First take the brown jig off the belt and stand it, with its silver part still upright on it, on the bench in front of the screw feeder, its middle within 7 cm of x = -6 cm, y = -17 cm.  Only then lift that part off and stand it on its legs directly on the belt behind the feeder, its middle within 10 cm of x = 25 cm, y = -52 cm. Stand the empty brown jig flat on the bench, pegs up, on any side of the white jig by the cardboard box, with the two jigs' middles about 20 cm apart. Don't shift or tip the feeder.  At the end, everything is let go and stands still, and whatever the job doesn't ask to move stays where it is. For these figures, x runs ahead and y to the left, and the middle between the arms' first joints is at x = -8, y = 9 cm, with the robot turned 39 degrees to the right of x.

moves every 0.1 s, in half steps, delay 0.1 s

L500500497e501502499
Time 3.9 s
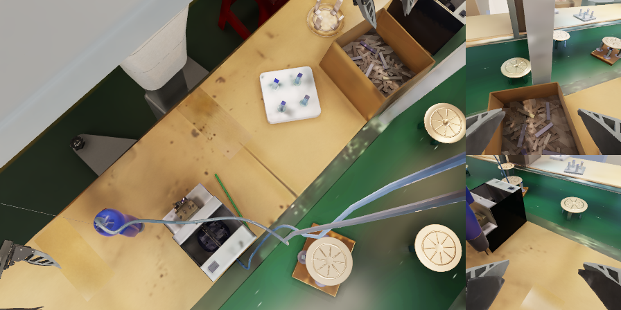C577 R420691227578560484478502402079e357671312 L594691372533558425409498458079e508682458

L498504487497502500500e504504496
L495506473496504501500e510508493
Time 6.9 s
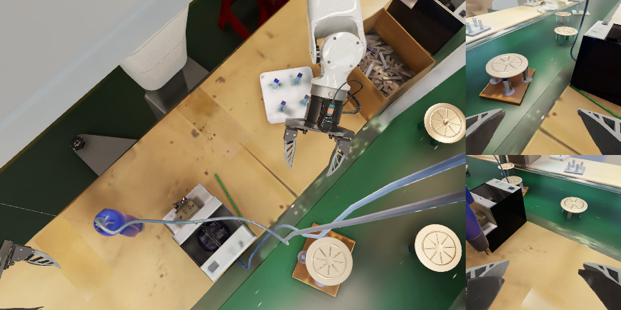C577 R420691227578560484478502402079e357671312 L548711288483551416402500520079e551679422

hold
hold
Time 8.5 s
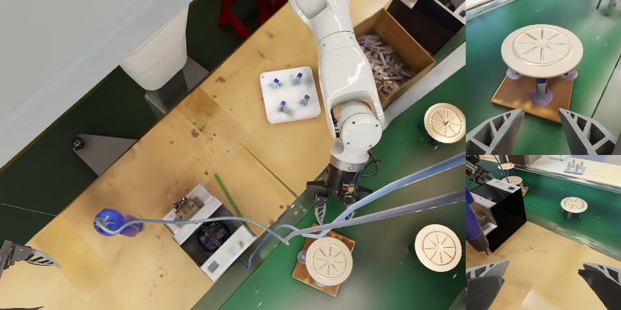C577 R420691227578560484478502402079e357671312 L563734258491567426401501513037e552684384

L497512460
L497508475
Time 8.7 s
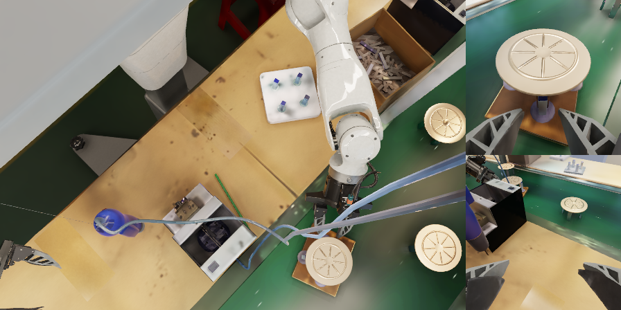C577 R420691227578560484478502402079e357671312 L563735253491567426401501513037e550684378

L501504490
L497502497
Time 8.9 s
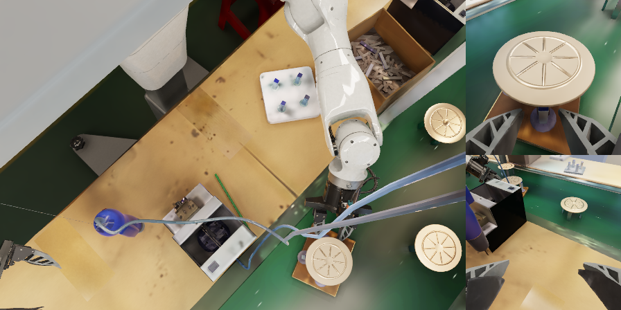C577 R420691227578560484478502402079e357671312 L563736251491567426401501513037e550683376

hold
hold
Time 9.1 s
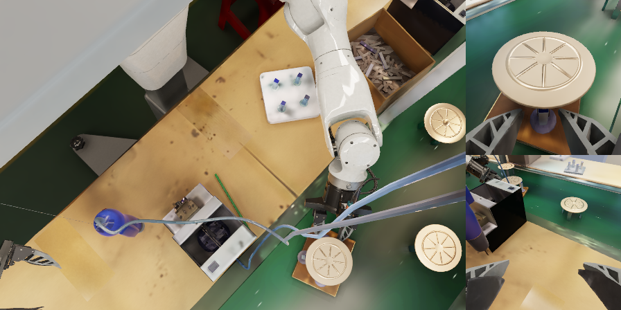C577 R420691227578560484478502402079e357671312 L563736251491567426401501513037e549683376

L497500500501500501464
L497500500501500501464
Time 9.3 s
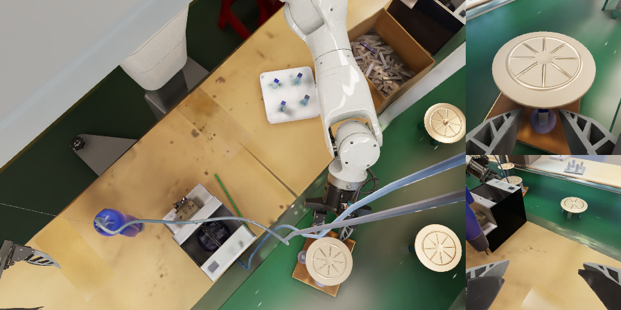C577 R420691227578560484478502402079e357671312 L563736251491567426401501513030e549683375

L499500499500500500478
L501500501500500500491
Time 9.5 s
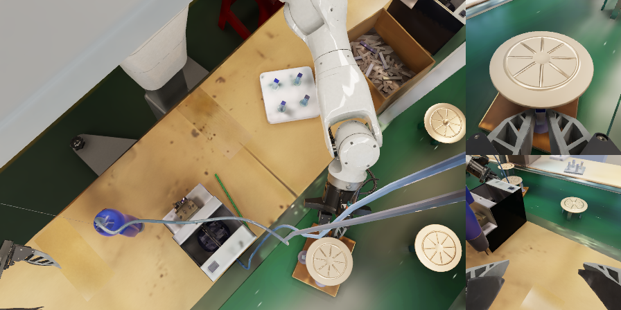C577 R420691227578560484478502402079e357671312 L563736251490567426401500513010e549683375

L501500501500500500491
L500500500500500500491
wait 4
L500486500
L500470500
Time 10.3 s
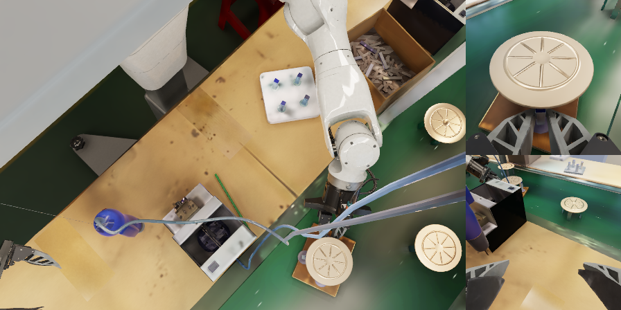C577 R420691227578560484478502402079e357671312 L562736251490567427401500513010e549683375

L496454510
L492440517
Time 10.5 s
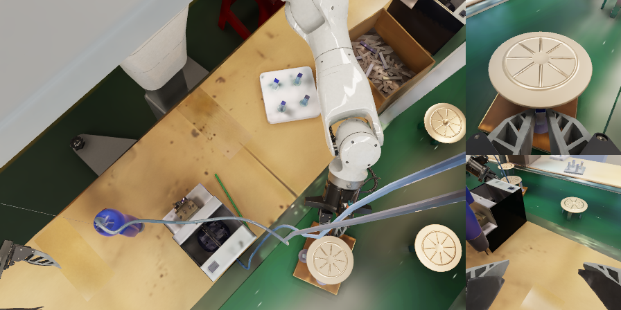C577 R420691227578560484478502402079e357671312 L563734252491568428401500513010e550683377

L477450541
L466466561
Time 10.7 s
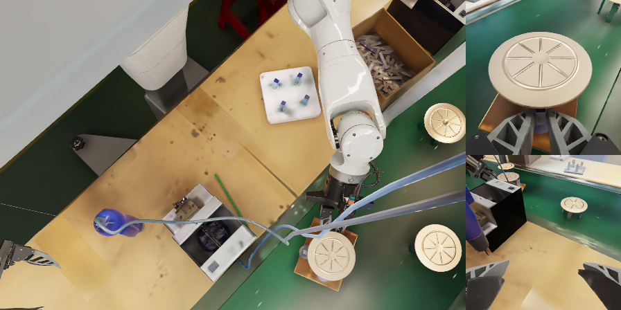C577 R420691227578560484478502402079e357671312 L562729255491568427401500512010e552683381

L449480584497506500492
L437480594497512500492
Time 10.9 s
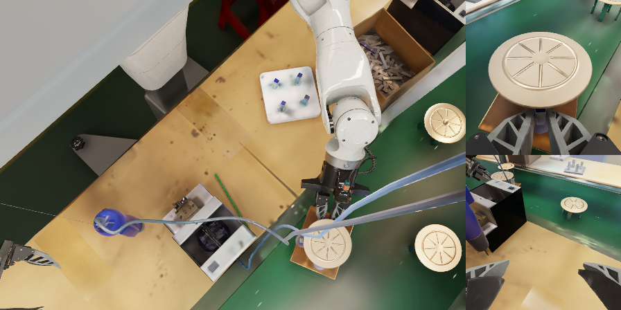C577 R420691227578560484478502402079e357671312 L558727263491568427401500513010e553684389

L424484596497522500492
L418486593497530500492e513464590
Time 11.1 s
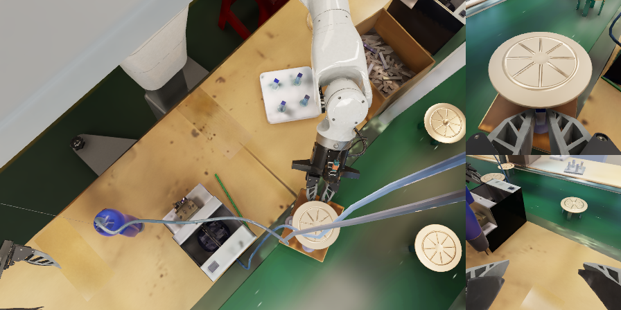C577 R420691227578560484478502402079e357671312 L552726273487568428402500518010e553684399

L411490589499540501492e515454576
L407494588499546501492
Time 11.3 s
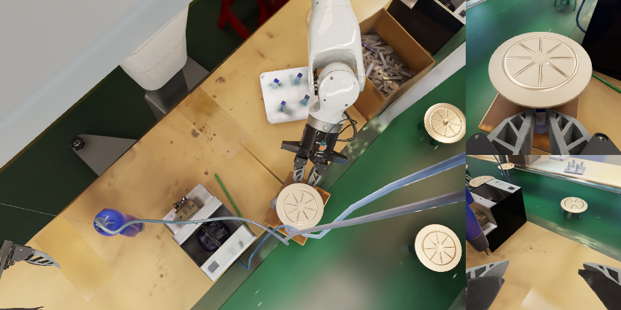C577 R420691227578560484478502402079e357671312 L544726283478568430404500529010e554680408

L408494584497546500492
L408496584499546499492
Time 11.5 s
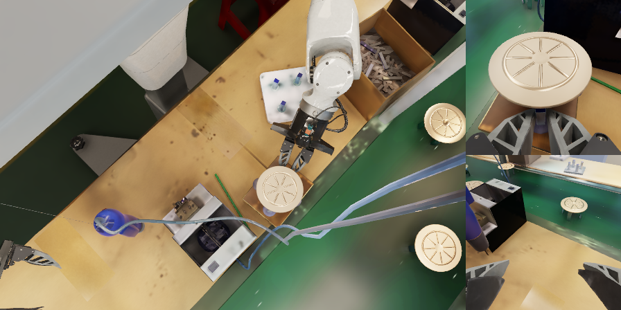C577 R420691227578560484478502402079e357671312 L535726292467567434411500545010e555676414

L405494584497546500492
L405494586499548501492
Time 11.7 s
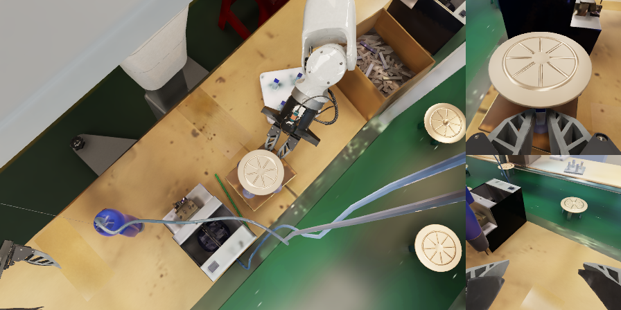C577 R420691227578560484478502402079e357671312 L525726301457567440419500559010e555673419

L402498584500548500492
L401498577499546501492
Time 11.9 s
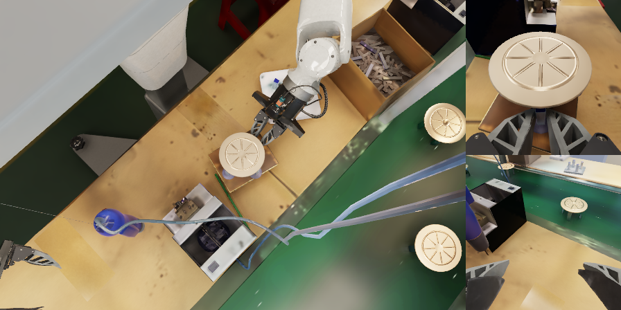C577 R420691227578560484478502402079e357671312 L516726310447568449431500572010e555671422

L395496557499546501492
L395498540499544501492
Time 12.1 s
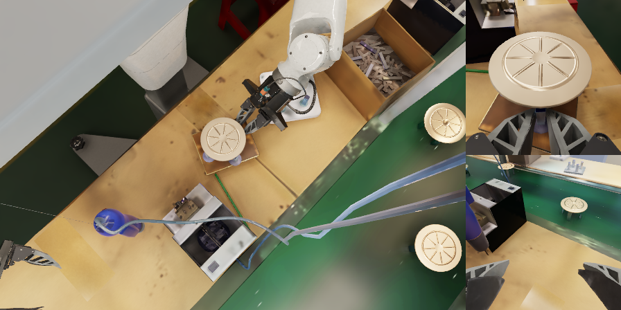C577 R420691227578560484478502402079e357671312 L506727318439568458443500582010e555671423

L397496506497536503492
L404498482499530501492
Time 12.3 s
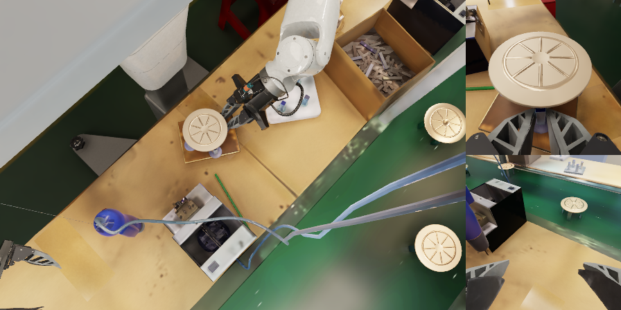C577 R420691227578560484478502402079e357671312 L493727321433567469458500591010e555674417

L413498449499522501492
L420500428499516501492
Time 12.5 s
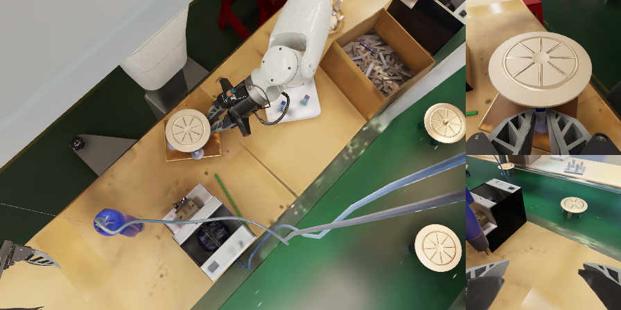C577 R420691227578560484478502402079e357671312 L486727318431567474464500593010e556677410

L432500426500512500492
L441500435500510500492
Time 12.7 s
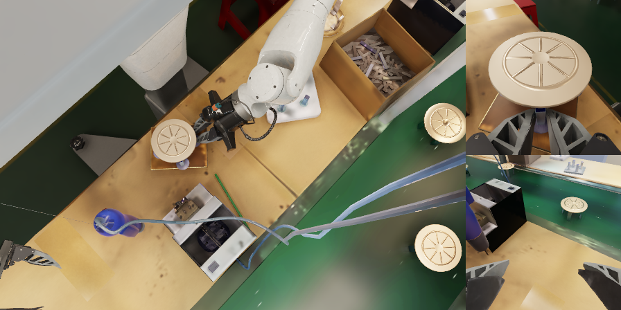C577 R420691227578560484478502402079e357671312 L479728311430567477469500595010e555681399

L460514453499506501492
L470526468
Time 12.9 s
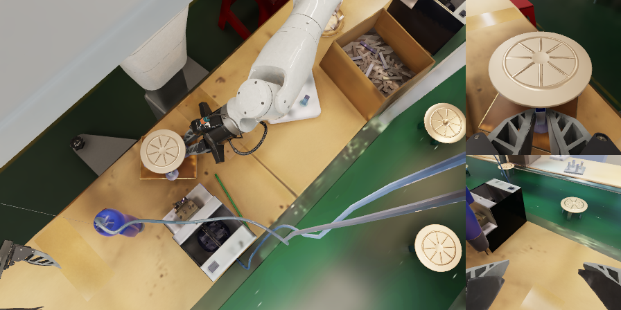C577 R420691227578560484478502402079e357671312 L474728304429567479472500596010e553683390

L486528483500502500492
L490522496
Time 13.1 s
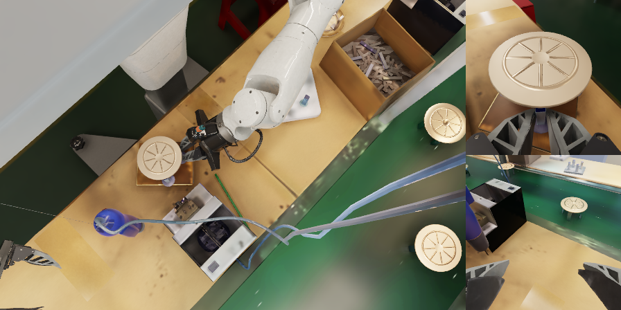C577 R420691227578560484478502402079e357671312 L472731302429567480472500596010e552685387

L496518499
L494514500
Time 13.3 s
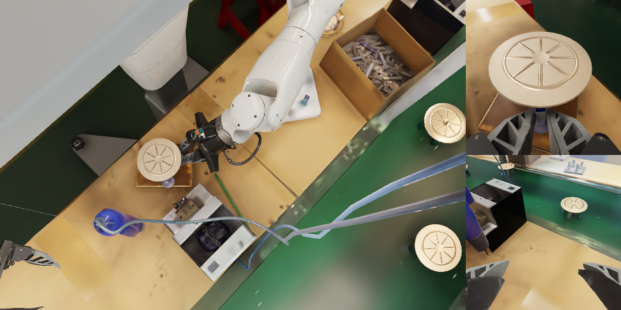C577 R420691227578560484478502402079e357671312 L471734302429568480473500596010e551685386

L496504499
hold
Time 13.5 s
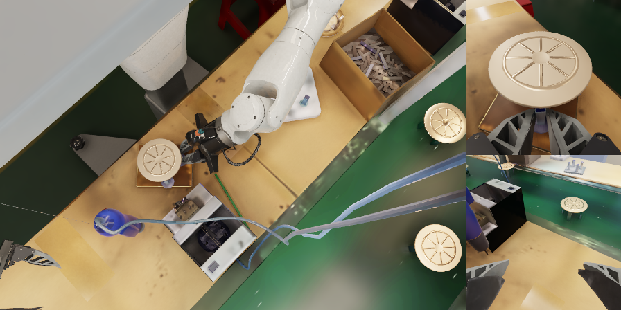C577 R420691227578560484478502402079e357671312 L471735301429567480473500596010e551686386

hold
L496498499
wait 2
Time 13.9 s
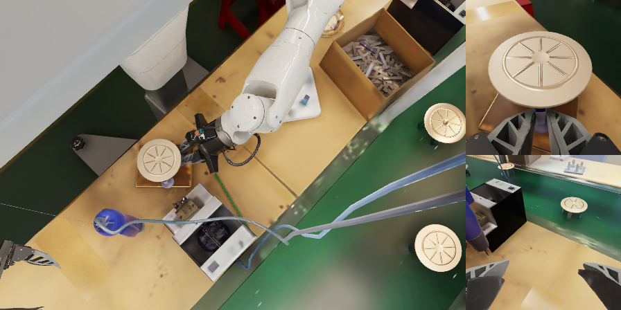C577 R420691227578560484478502402079e357671312 L471735301429567480473500596010e551686386

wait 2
L500500500500500500514
L500500500500500500509
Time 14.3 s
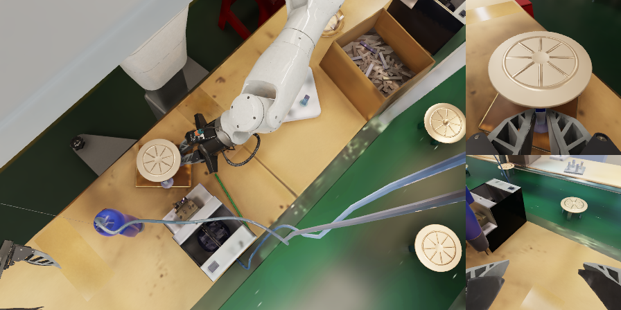C577 R420691227578560484478502402079e357671312 L471735301429567480473500596011e551686386

L500500500500500500506
hold
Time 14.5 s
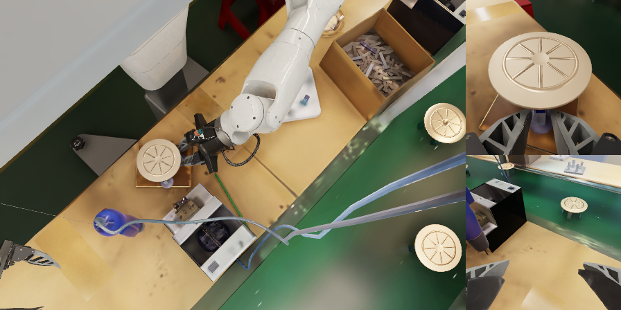C577 R420691227578560484478502402079e357671312 L471735301429567480474500596019e551686386

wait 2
L513494504506494508505
L527490507512486514505
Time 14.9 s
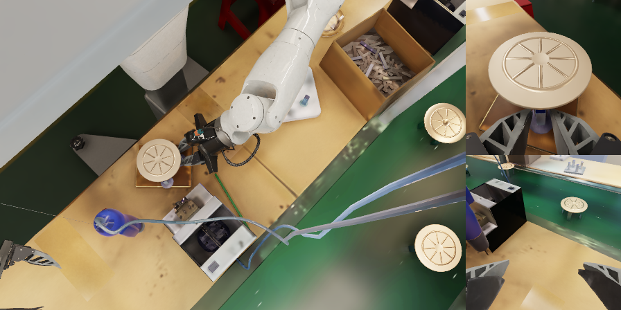C577 R420691227578560484478502402079e357671312 L471735302428566480473499596019e551686387

L543490511519474521512
L546486516526468528510
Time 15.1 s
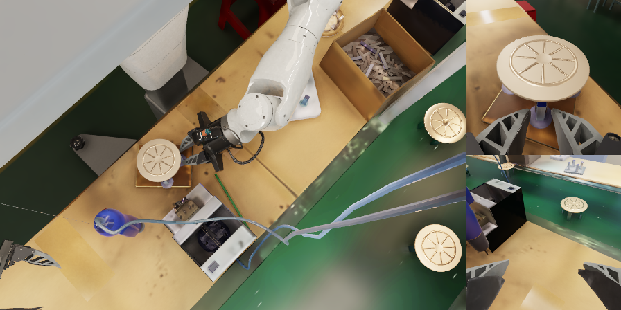C577 R420691227578560484478502402079e357671312 L474733302425562479467493594024e551686390

L527490518532462533505
L505494515533458538500
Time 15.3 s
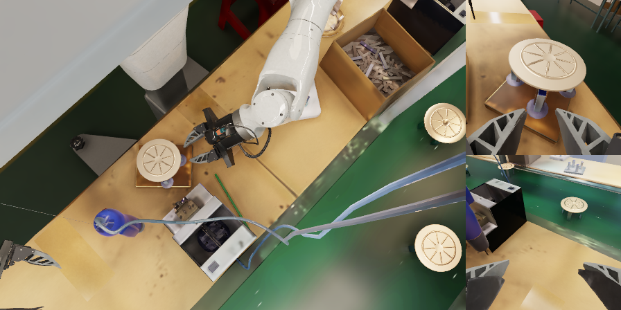C577 R420691227578560484478502402079e357671312 L477731304421556475457479588031e551687396

L488496521535456542500
L485494521538452545500
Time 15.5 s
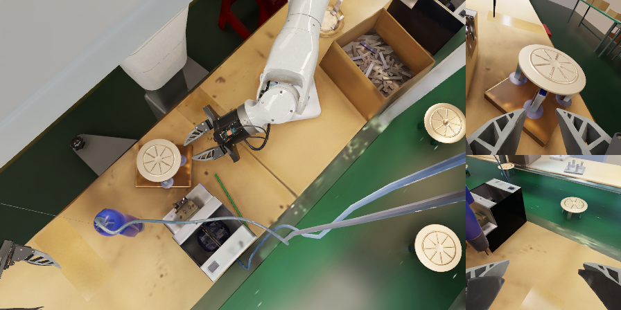C577 R420691227578560484478502402079e357671312 L477730305418547468448462577031e549690403

L483494523539452546500
L483494526539454546500
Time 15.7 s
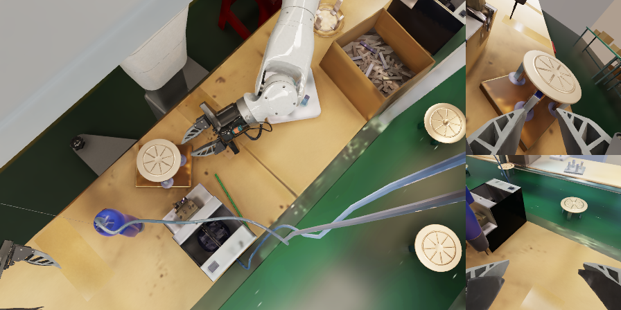C577 R420691227578560484478502402079e357671312 L476729307417539459444443560031e545693410

L483496526539454546500
L483496526539454543500
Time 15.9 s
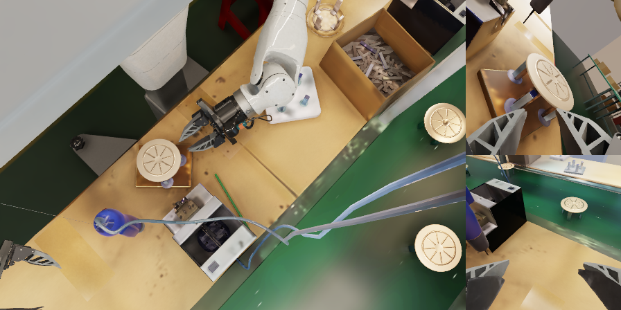C577 R420691227578560484478502402079e357671312 L474728309419531450446427541031e541695419

L483494526538454545500
L482492524538452545500
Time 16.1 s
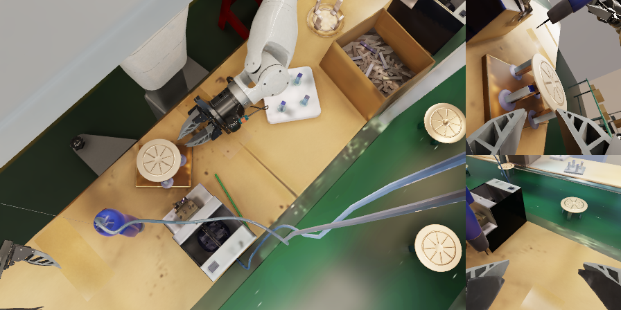C577 R420691227578560484478502402079e357671312 L473727311424526440454414521031e536695427

L483496523535458539500
L483494523530464538500
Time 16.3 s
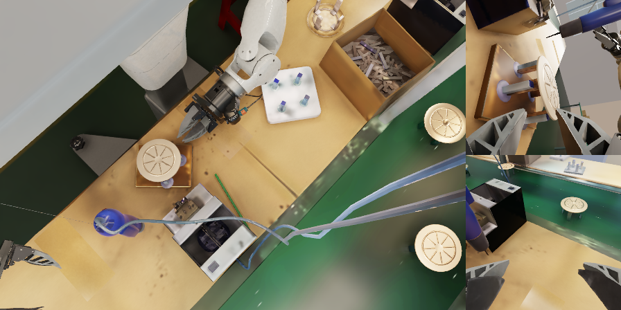C577 R420691227578560484478502402079e357671312 L472726312432523431466406502031e532694434

L485496513522472529500
L482498505516480521500
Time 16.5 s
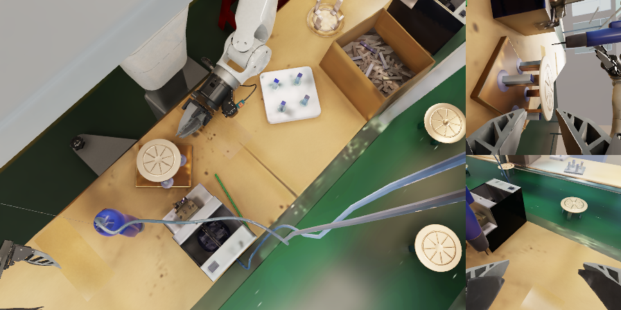C577 R420691227578560484478502402079e357671312 L471726314438522425478403489031e529693438

L474500483507490513500
L465502464502496507500
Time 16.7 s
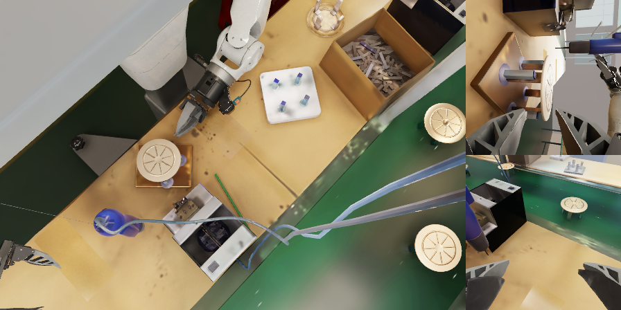C577 R420691227578560484478502402079e357671312 L468725313442522422486402483031e526694439

L473504465
L480504475
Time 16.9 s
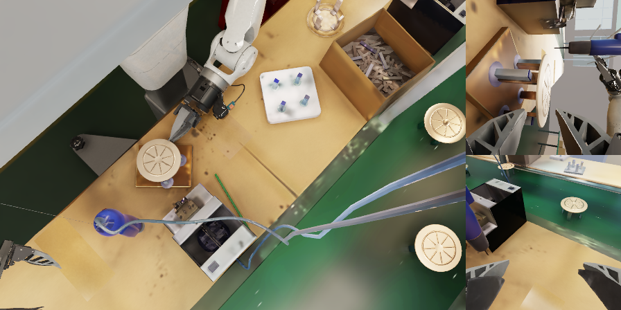C577 R420691227578560484478502402079e357671312 L465725310442521421488402483031e524697437

L491504489
L497502497
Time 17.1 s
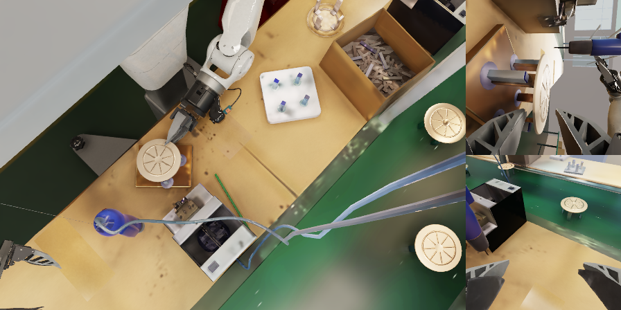C577 R420691227578560484478502402079e357671312 L464726308442521421488402483031e522699435

hold
hold
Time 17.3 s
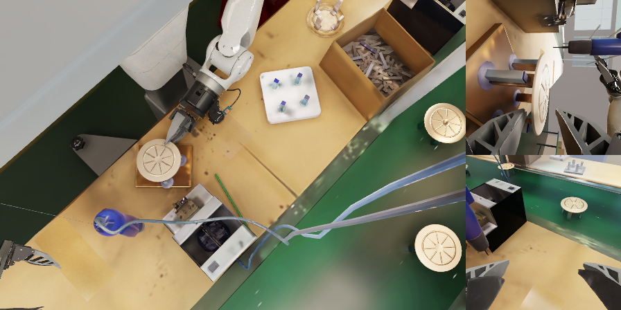C577 R420691227578560484478502402079e357671312 L464726307442521421488402483031e522700435

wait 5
L500504500500500500493
L500508500500500500493
L500504500500500500472
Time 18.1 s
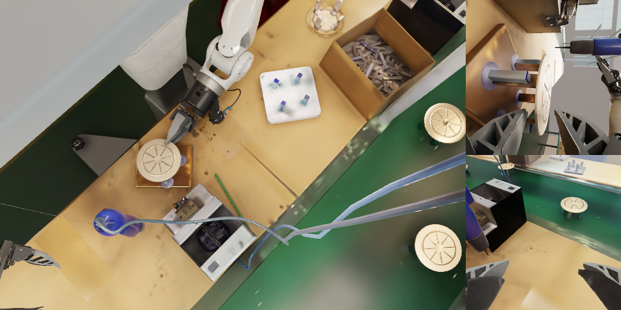C577 R420691227578560484478502402079e357671312 L464727308442521421488402483027e522700435

L499498499499502501475
L499496499499502501489
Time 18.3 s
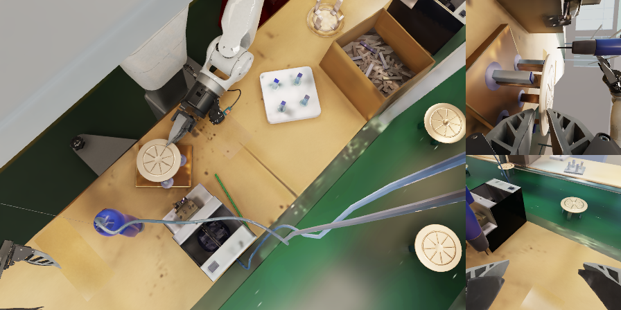C577 R420691227578560484478502402079e357671312 L464727307442521421488402483010e522700435

L500502500500500500494
L500502500500500500494
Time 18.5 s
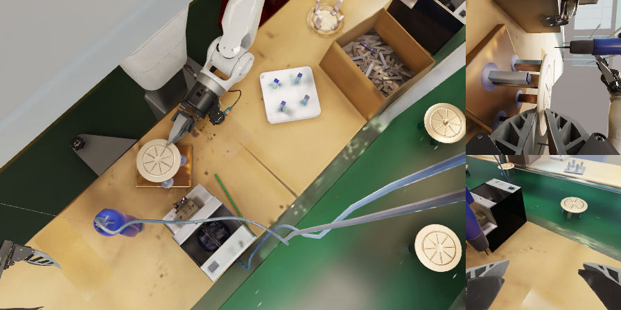C577 R420691227578560484478502402079e357671312 L464726307442520421488402484007e522700434

L500502500500500500494
L500496500494500503494
L499490499490500507494
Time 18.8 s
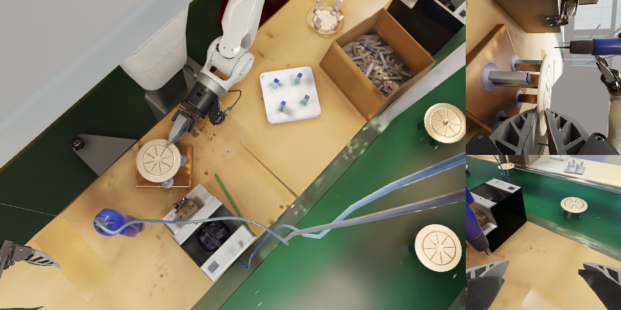C577 R420691227578560484478502402079e357671312 L464726307442520421488402485007e522700434

L497486500486500512494
L497482500485500513495
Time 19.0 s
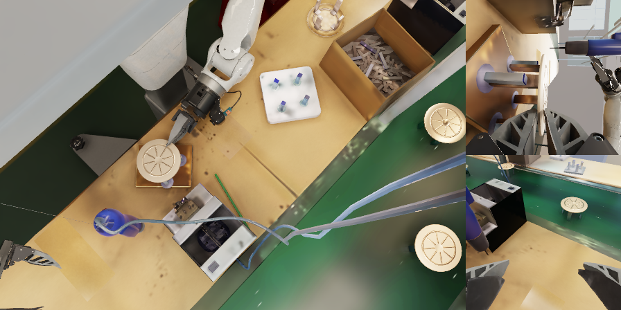C577 R420691227578560484478502402079e357671312 L464725307441514420491401489006e522700435

L499474499487500510500
L496460496490500507500
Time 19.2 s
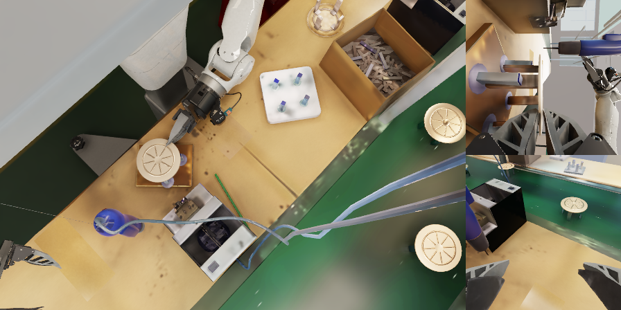C577 R420691227578560484478502402079e357671312 L464724307441509420495400493005e522700435

L494440497494500503500
L496424496
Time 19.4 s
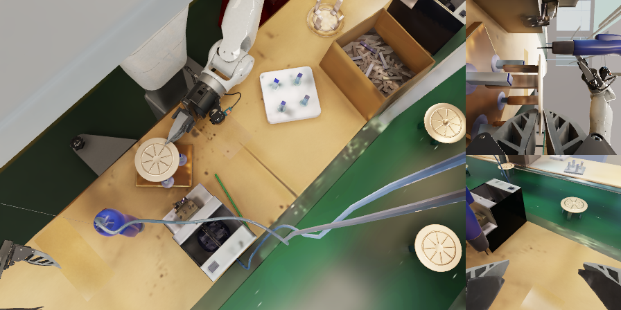C577 R420691227578560484478502402079e357671312 L464721307441506420496400495004e522700435

L497434497
L497454497
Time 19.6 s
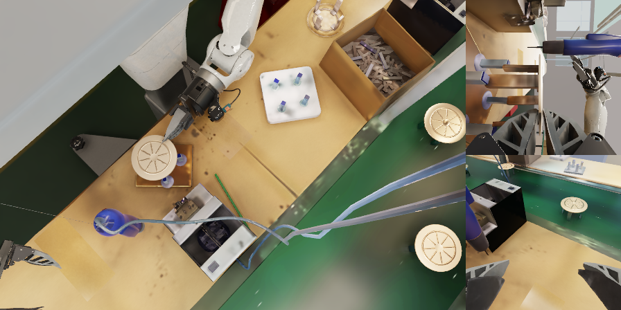C577 R420691227578560484478502402079e357671312 L463714307441506420496400495004e522699435

L499476499
L501484499
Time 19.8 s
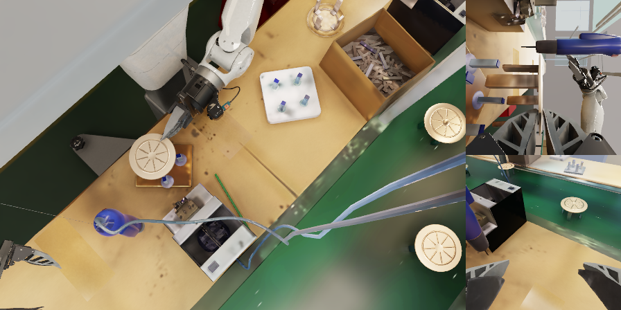C577 R420691227578560484478502402079e357671312 L463711307441506420496400495004e523699435

L501490499
L501492499
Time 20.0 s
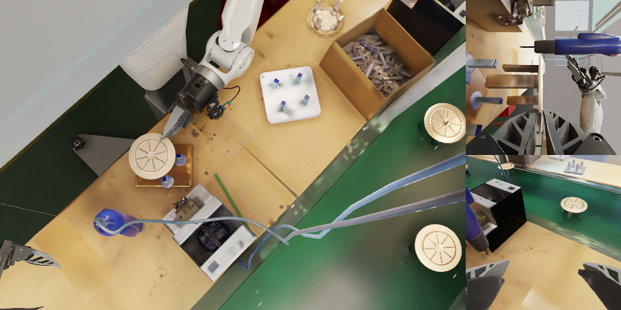C577 R420691227578560484478502402079e357671312 L463711306441506420496400495004e523699435

L500492500
L500490500
L499492499
L499496499
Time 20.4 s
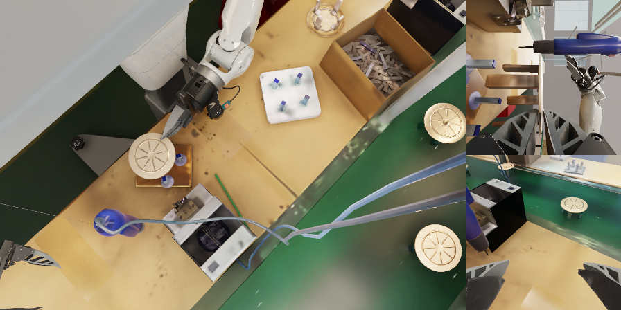C577 R420691227578560484478502402079e357671312 L463710306441505420497400496004e523699435

L500498500
L500498500
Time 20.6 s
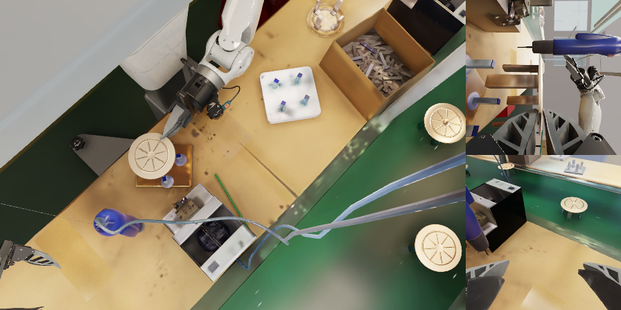C577 R420691227578560484478502402079e357671312 L463710306441505420497400496004e523699435

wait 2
L513500510501502499497
L529498519504502499497
